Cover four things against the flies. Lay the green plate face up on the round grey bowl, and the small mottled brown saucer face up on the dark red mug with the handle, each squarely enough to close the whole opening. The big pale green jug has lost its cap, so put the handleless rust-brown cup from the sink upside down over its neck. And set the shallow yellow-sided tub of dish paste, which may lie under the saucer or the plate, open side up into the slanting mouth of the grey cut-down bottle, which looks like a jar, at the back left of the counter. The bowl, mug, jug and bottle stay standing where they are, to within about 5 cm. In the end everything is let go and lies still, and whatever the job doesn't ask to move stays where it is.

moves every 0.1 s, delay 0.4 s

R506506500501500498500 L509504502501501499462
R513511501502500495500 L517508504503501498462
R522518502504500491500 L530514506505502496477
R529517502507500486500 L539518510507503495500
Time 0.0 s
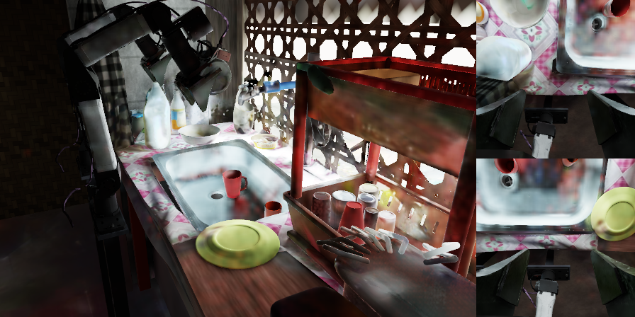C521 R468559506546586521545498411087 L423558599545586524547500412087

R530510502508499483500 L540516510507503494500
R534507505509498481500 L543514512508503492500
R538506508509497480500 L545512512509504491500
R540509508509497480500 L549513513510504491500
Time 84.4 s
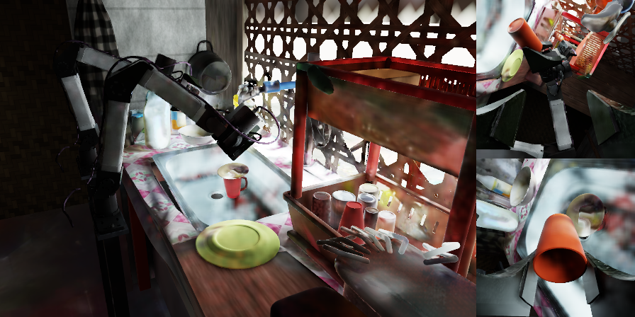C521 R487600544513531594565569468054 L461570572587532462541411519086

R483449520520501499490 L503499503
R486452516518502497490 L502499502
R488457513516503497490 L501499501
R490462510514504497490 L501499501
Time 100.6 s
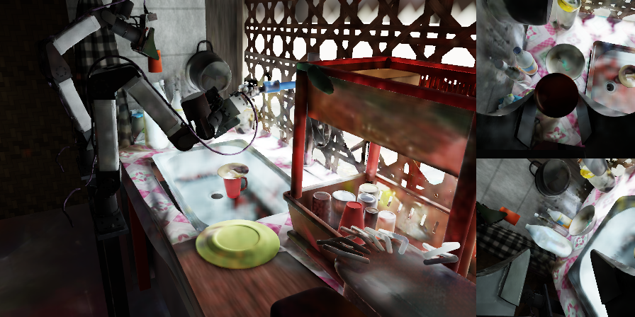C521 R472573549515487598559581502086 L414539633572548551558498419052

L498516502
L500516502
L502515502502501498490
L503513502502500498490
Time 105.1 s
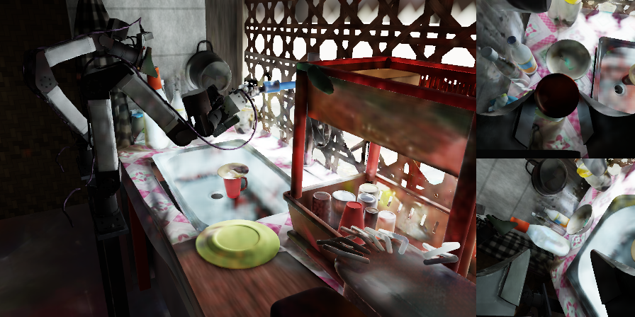C521 R472571549516491598562579497086 L412556632574542553558500419070

R493486508476506491500 L490486492
R490486506475506490500 L486482488
R488484505475505490500 L481477484
R488482504475505488500 L478471480
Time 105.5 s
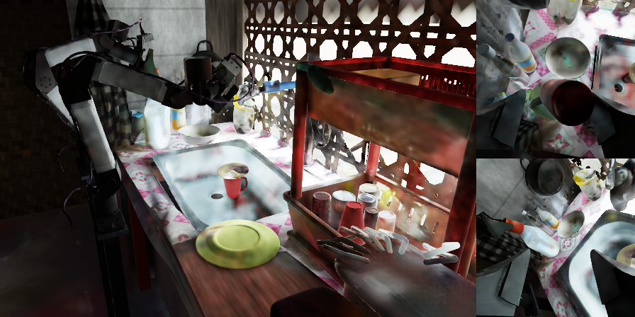C521 R472556553518501598575564485086 L411557632574543552558499419086

R489483503475504488500 L475467475
R493489504474505490500 L473467470
R494494503474505492500 L476471463498502501500
R494495501475505492500 L479475457498502502500
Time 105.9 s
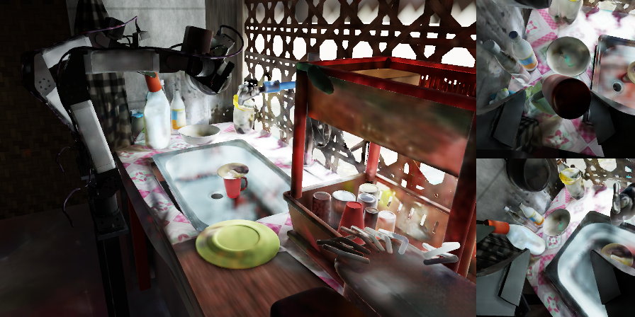C521 R472547556525516596581551471086 L408555630574542553559498419086

R494499498479504494500 L491485451496503503460
R494502496482503495500 L499492449496501503460
R495507495486502498500 L499499463495497503460
R495508495490501499500 L499505475494492503477
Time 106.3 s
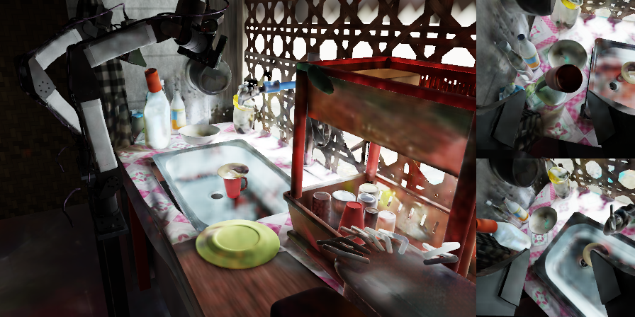C521 R470534560533530590586529459086 L401543623574539555559499420086

R495508496493500500500 L500507483494489502483
R495505498496499500500 L507508479493492502495
R494502500497498500500 L512514479491493503500
R494501501498498499500 L515519482489493504500
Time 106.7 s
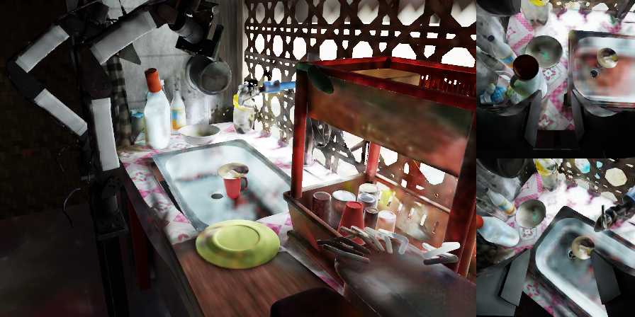C521 R469531560539540583586517452086 L404540605581541542547499412035

R494500501498498499500 L517523481488496505500
R495500502498497499500 L518527478487499505500
R494500502499497499500 L519528476486501505500
R494499502499497499500 L522526472486503504500
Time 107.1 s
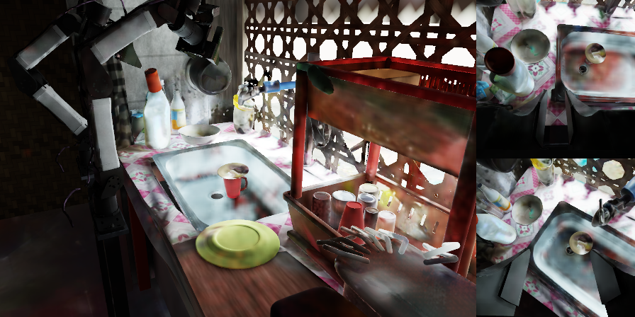C521 R470533559539543581585517450086 L409542594582544537545493411025

R494499502499497499500 L526523468485505502500
R494499503499497499500 L529521465484507500500
R494499502499497499500 L530519464483508499500
R494499502499497499500 L531518463483508499500
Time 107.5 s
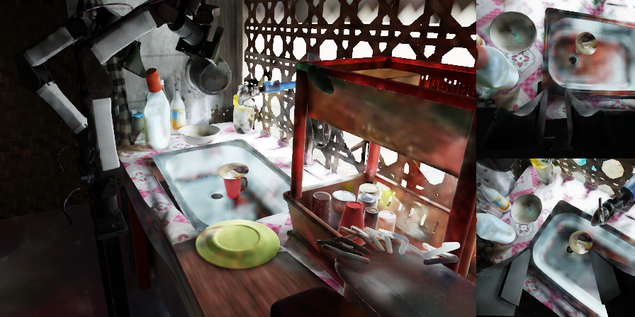C521 R470533559540543581585516450086 L413550589579552531544486411025

R494499502499497499500 L531516461483509499500
R494499502499497499500 L531516460483510499500
R494499502499497499500 L531517460483510499500
R494499502 L531517459483510499500
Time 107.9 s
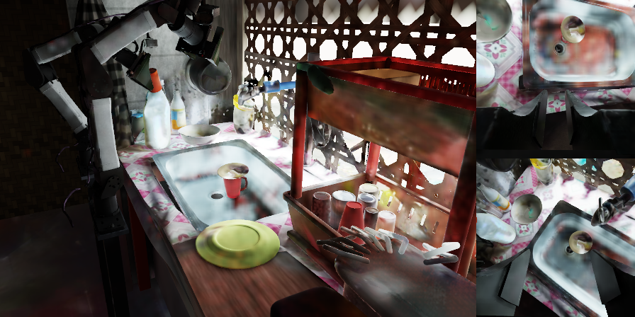C521 R470533559540543581585516450086 L421561579577561517539475411025

R495498502 L531516458483510499500
R497498501 L531516458482510499500
R498498501 L531516458482510499500
R498499501 L530516458482510499500
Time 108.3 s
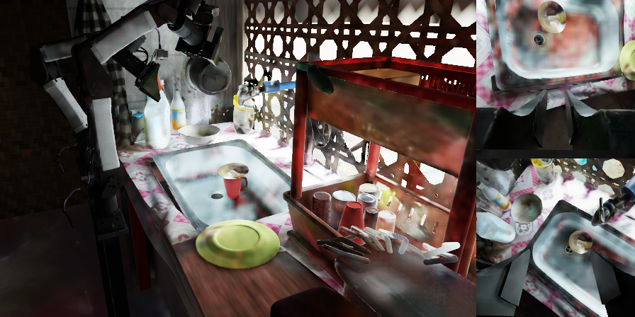C521 R469533559539543581585516450086 L429568570576565501532463413025

R498499501 L530515457482510499500
R499499501 L530515457482511500500
R499499501 L530514457483511500500
R498499501 L530515456483511500500
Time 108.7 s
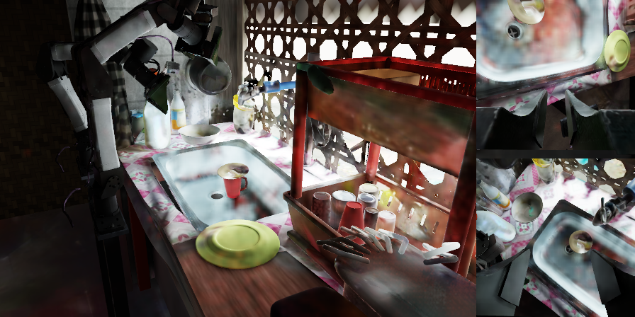C521 R469533559539544581586515451086 L437576560574565484525451416025

R498499501 L528516456482511500500
R499499501 L527516456482511500500
R499499501 L527516457482511500500
R499499501 L527515456482511500500
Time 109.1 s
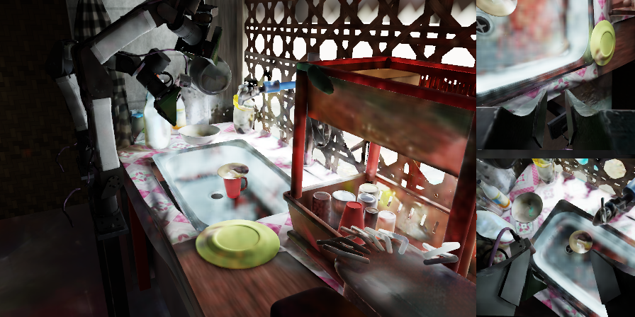C521 R469533559539544581586515451086 L445584550570564468520440422025

R498499501 L526515456482511500500
R498499501 L526515456482511500500
R499499501 L527513456482512500500
R499499501 L528510456482512499500
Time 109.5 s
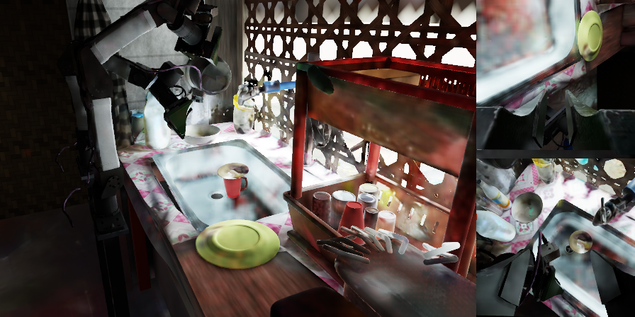C521 R469533559539544581586515451086 L453591541566560455515431429025

R499499501 L530505456481512498500
R498499501 L530501455481511497500
R498499501 L530501455481512497500
R499499501 L529504455481512498500
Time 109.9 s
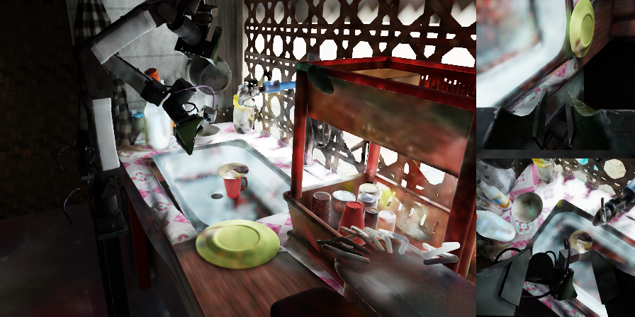C521 R469533559539544581586515451086 L459601531559555441512422439025

R498499501 L528506456481512499500
R498499501 L526508457482512500500
R499499501 L524509457482512500500
R499499501 L523510457482512500500
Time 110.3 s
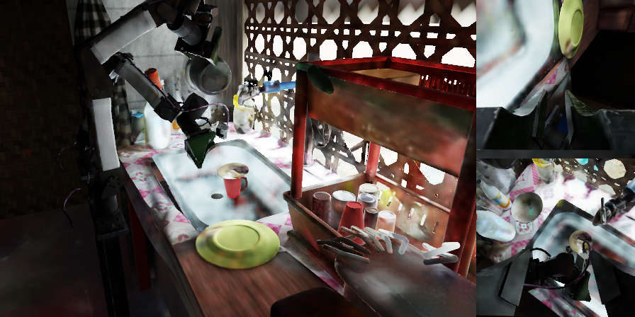C521 R469533559539544581586515451086 L469609519551545427509413452025

R498499501 L520511459483512500500
R499499501 L518513460485511501500
R499499501 L516515461487510501500
R498499501 L511511468490508501500
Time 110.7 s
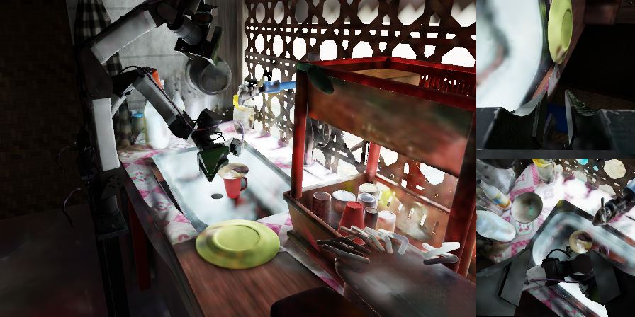C521 R469533559539544581586515451086 L478615509543533416506406466025

R498499501 L507514471493506501500
R499499501 L504515475495505501500
R498499501 L505515477496504500500
R498499501 L503517479497503501500
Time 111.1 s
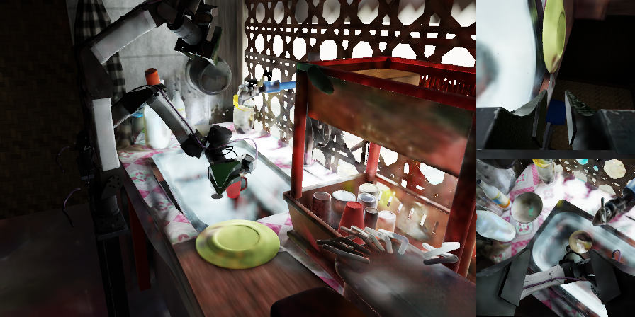C521 R469533559539544581586515451086 L485622499536522410504403478025

R499499501 L501516481498502501500
R499499501 L501515483
R499499501 L502513484
R498499501 L503512486
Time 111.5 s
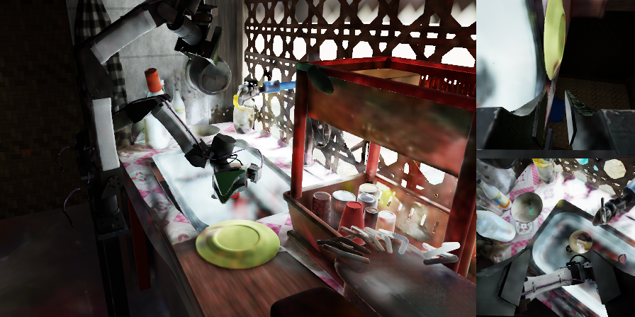C521 R469533559539544581586515451086 L487625494534519408503402481025

R498499501 L503512486
R499499501 L503513486
R499499501 L503514486
R499499501 L502513487
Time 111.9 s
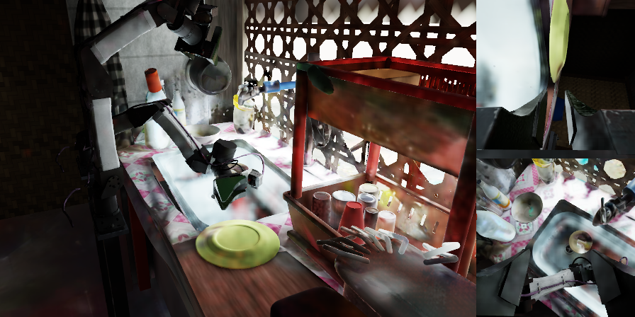C521 R469533559539544581586515451086 L487628491532518407503402482025

R499499501 L502511489
L503509491
L503508492
L503508492
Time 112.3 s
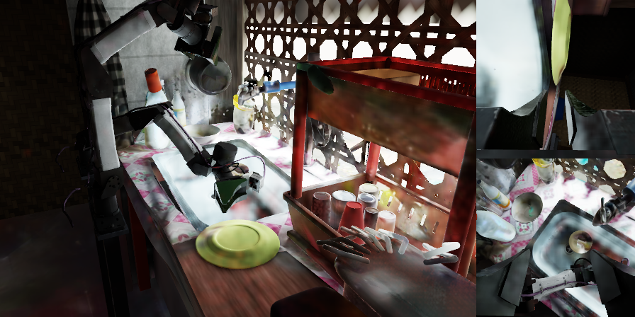C521 R469533559539543581586515451086 L488630489531517407503402483025

L502509493
L502509492
L502509492
L503509493
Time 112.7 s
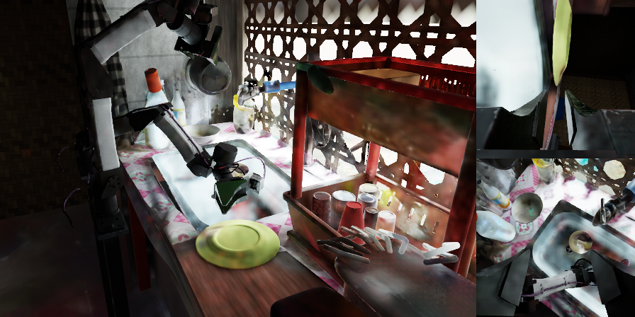C521 R469533559539543581586515451086 L488630488531517407503402483025

L502509492
L502509492
L502509493
L502509493
L502509492
L502509493
L502509493
L502509493
L502509492
L502509493
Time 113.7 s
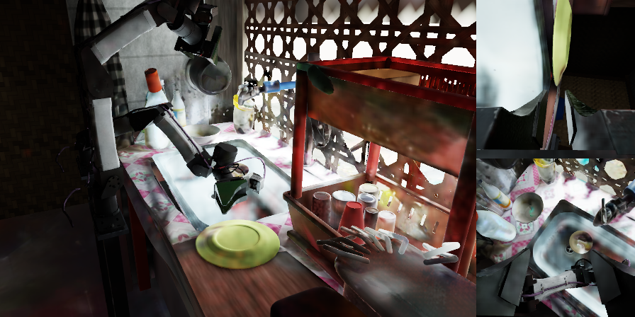C521 R468533559538543582586515452086 L488630488531517407503402483025

L502508493
L502506494
L502505494
L501505495
L501505495
L501506495
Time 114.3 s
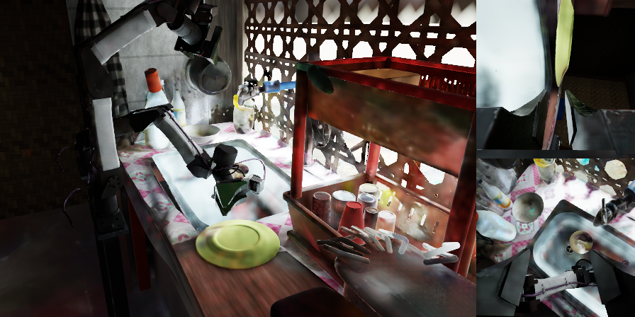C521 R468533559538543582586515452086 L488631488531517407503402483025

L501506495
L501506492
L501506490499500501500
L502508485499500502500
L502509482499500503500
L502509479499499504500
L502510479499499504500
L502510484500499504500
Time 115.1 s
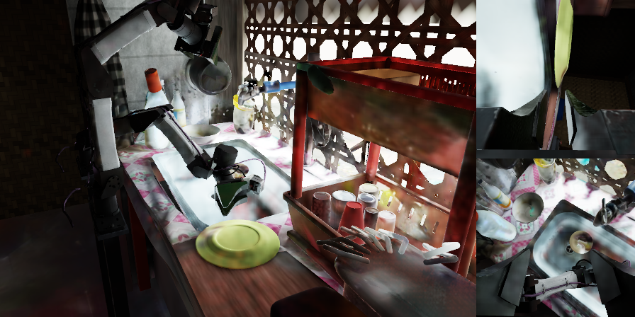C521 R468533559538543582586515452086 L488631487531517407503401483025

L503510486500499504500
L503510489501499505500
L503511489501498505500
L502513488501499506500
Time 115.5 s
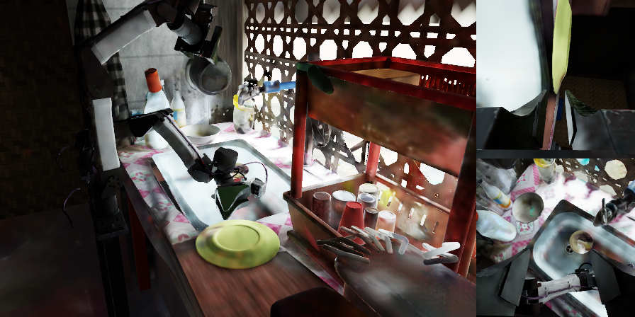C521 R468533559538543582586515452086 L489631482531515406503401485025

L501514487502499506500
L501514488502499506500
L500514490502499506500
L500514491502499506500
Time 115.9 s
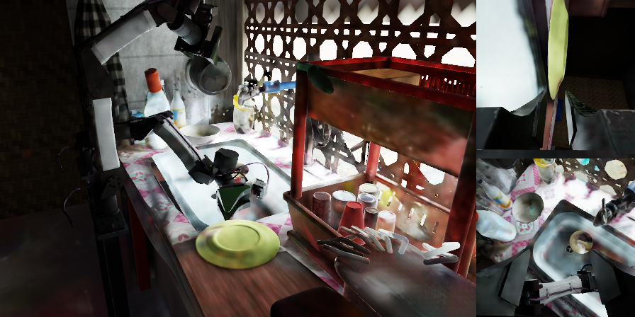C521 R468533559538543582586515452086 L490631480531514406502401486025

L500514493502499505500
L500514494502499506500
L499514495502499505500
L499513495502499505500
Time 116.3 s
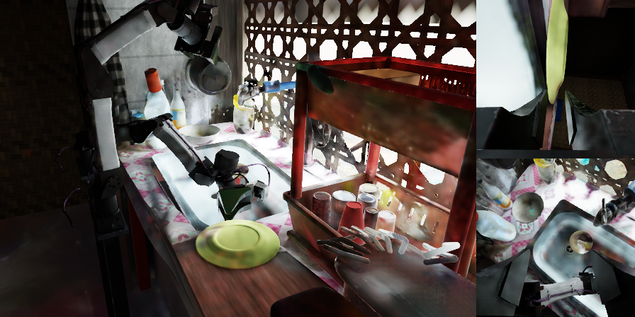C521 R468533559538543582586515452086 L491631477531513406502401487025

L499513495502499505500
L498513495502499505500
L498513495502499505500
L498513495502499505500
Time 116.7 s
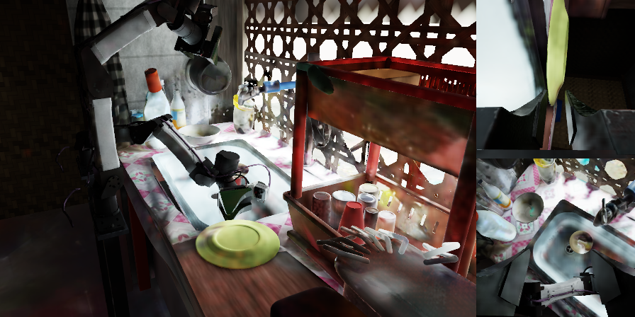C521 R468533559538543582586515452086 L491631477531514406503401486025

L498513496502499505500
L498513496502500505500
L498512496502500504500
L499511497501500504500
L499509497501500503500
L499508497501500503500
L499507497501500503500
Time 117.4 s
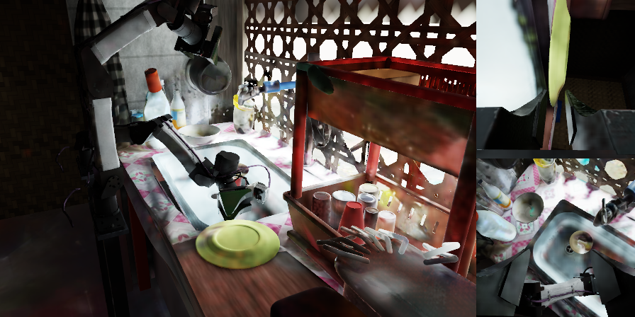C521 R468533559538543582586515452086 L491632476531515406504401486025

L499507497501500503500
L499507497
L499507497
L499506497
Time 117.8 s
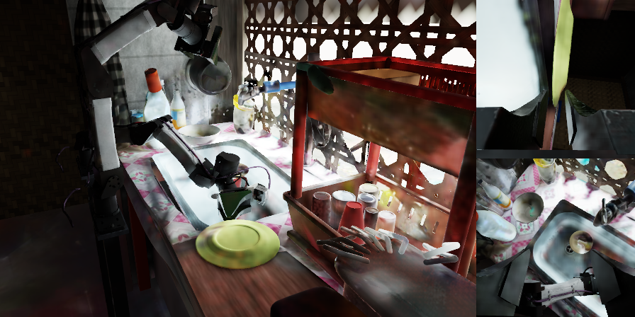C521 R468533559538543582586515452086 L491633476531515406505401486025

L499506498
L499505499
L500503499
L500503500
L500503500
L500503500
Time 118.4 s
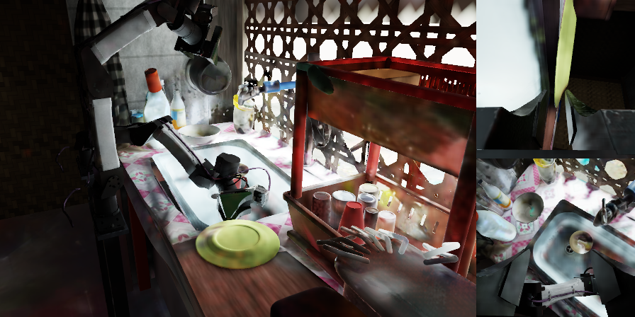C521 R468533559538543582586515452086 L491633476531516406506401485025

L500502501
L499502502
L499502502
L499502502
L499502502500499501475
L499502502500499501475
L499502502500500501489
L499504503501500501494
L499504503501500501494
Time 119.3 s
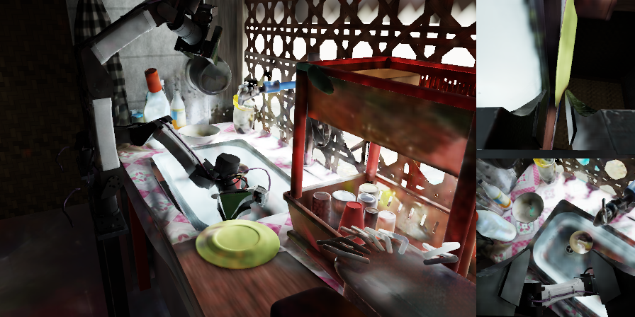C521 R468533559538543582586515452086 L491634476531516406507401485018

L499504503501499501494
L499504503
L499504503
L499504503
L499504502
L499504502
L498504502
L498504502
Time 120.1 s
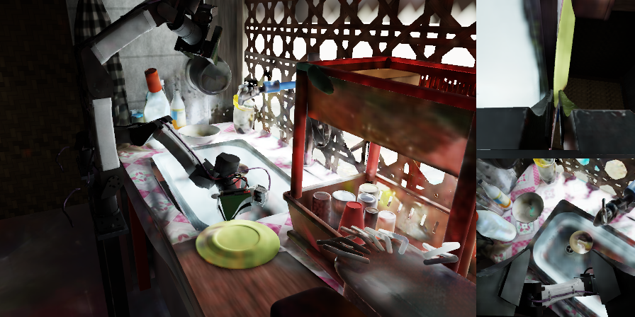C521 R468533559538543582586515452086 L491633476531515406506401486007

L498504502
L498504502
L498504502
L498504502
L499504502
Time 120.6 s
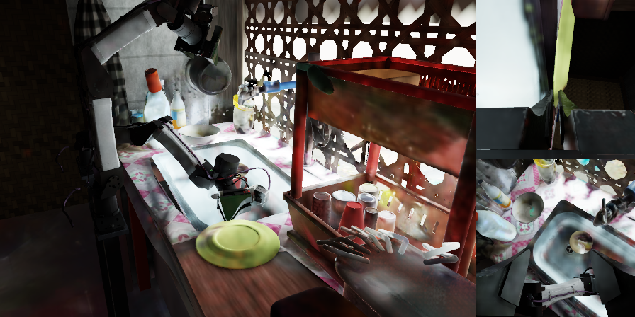C521 R468533559538543582586515452086 L491633476531515406506401486007

L499504502502500502494
L499504502502500502494
L499504502502500502494
L499504502502500503494
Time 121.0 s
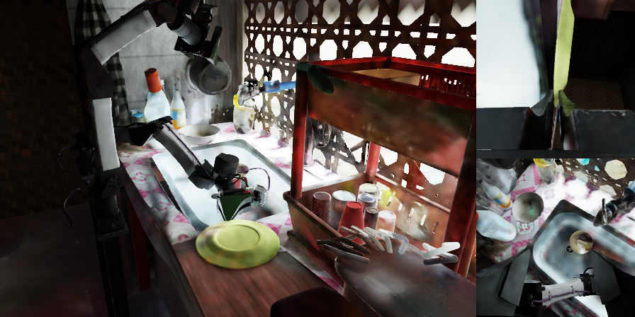C521 R468533559538543582586515452086 L491633476531514406505401487007

L499504502502500503494
L499504502502500503494
L499504502502500502494
L499504502502500502494
L499504502502500502494
L499504502502500503494
L499504502502500503494
L499504501502500502494
L500504501
L500500501501500502494
L500496501500501502494
L499488500497501501494
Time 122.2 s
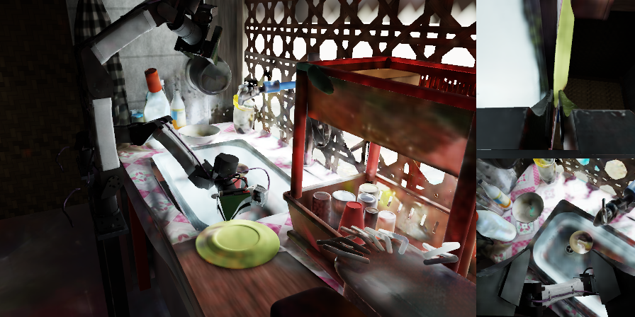C521 R468533559538543582586515452086 L491633476532514406505401487007

L500480500495501501494
L499471499493501500494
L500462498491502499494
L500452497489502497494
L501444497487502495495
L501437497486502493495
L501430496485503491495
L501425496485503489495
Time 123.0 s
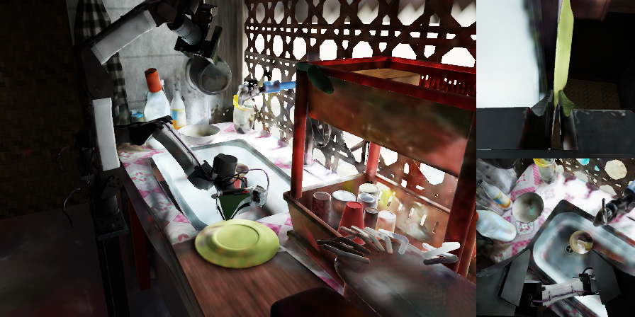C521 R468533559538543582586515452086 L490632476532513406508401489007

L501422496485503488495
L501427496487503487496
L500428496487503486496
L500427496487503485496
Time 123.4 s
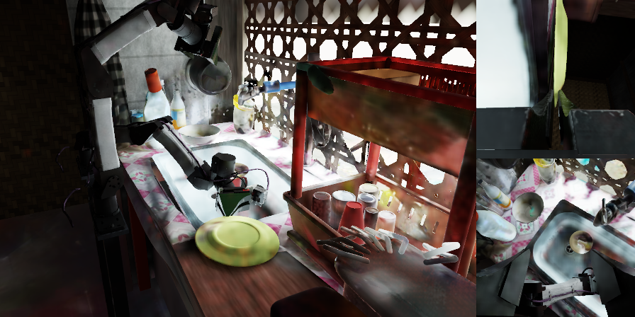C521 R468533559538543582586515452086 L490630476532509406511401495006

L500429496488503484496
L500431496489503483497
L500432496490503482497
L500433496490503482497
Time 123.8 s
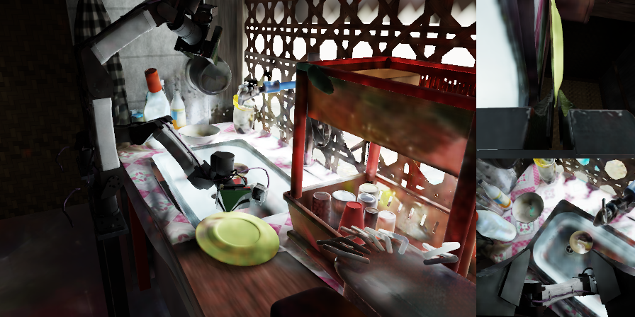C521 R468533559538543582586515452086 L491626476533505406514401500005

L500433496490503482497
L500433496490503482497
L500433496490503482497
L500433496490503482497
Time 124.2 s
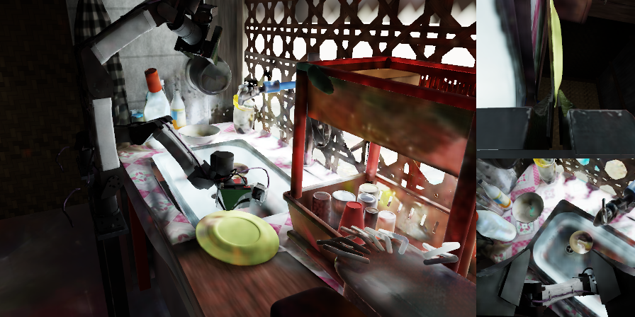C521 R468533559538543582586515452086 L491625476533504406515401501005

L499437497491503483497
L498448498492503485497
L497467499495502489497
L497486499497501494497
L498498499499500497497
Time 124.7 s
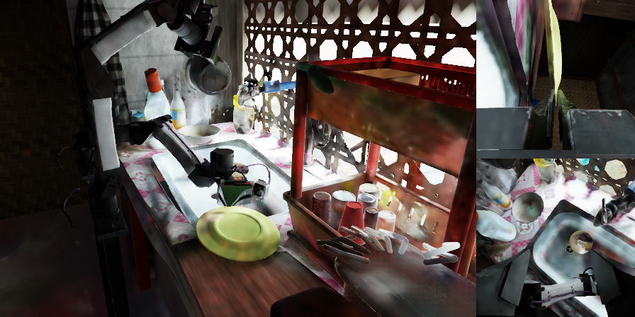C521 R468533559538543582586515452086 L491619475532500405511401504004

hold
hold
L496497503499500497497
L494493506500500496497
